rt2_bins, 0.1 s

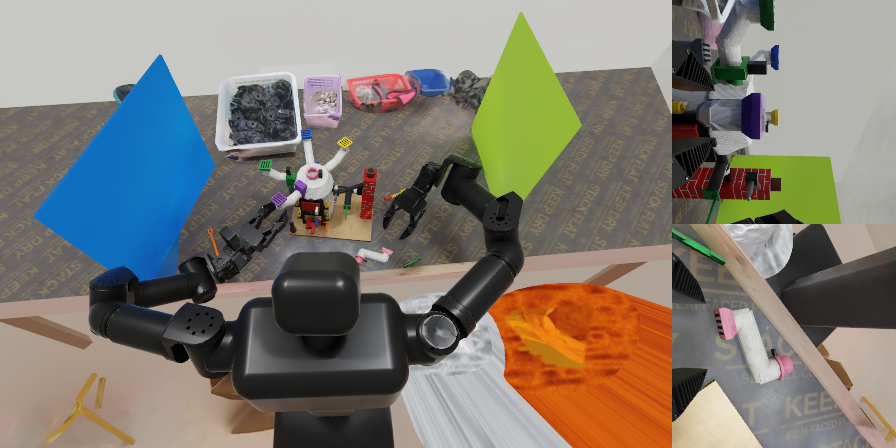R 410 -230 90, -42 40 -82, 63 77 5, 53. L 448 132 188, 73 -67 12, -68 -73 1, 40. Camera -167 -34 1178, 49 0 -87, -3 -100 -1

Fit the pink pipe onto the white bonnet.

0 127 128 125 125 127 133 110 128 128 128 128 128 128 144
